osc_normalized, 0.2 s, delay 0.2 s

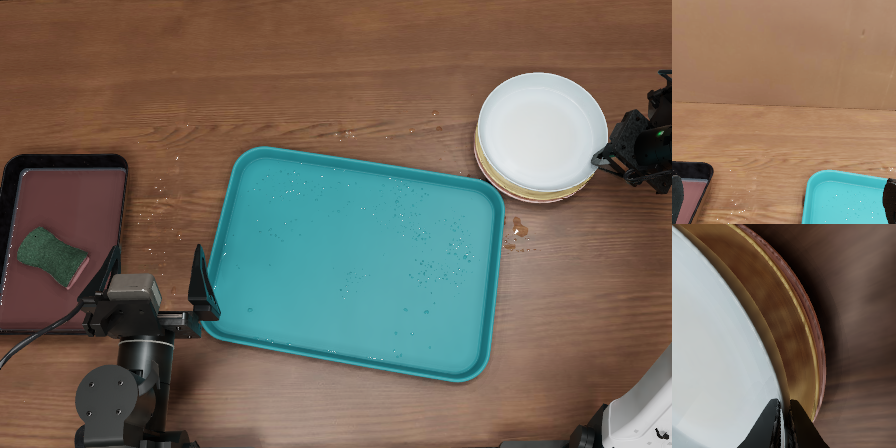R 407 -325 66, 26 39 -88, -45 -76 -47, 5. L 241 249 205, 100 -2 -5, -2 -100 3, 94. Camera 28 32 918, 33 2 -95, -2 -100 -2

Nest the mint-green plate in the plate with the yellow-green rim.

[0.001, 0.000, 0.004, 0.000, 0.000, 0.000, 1.00, 0.000, 0.000, 0.000, 0.000, 0.000, 0.000, -1.00]
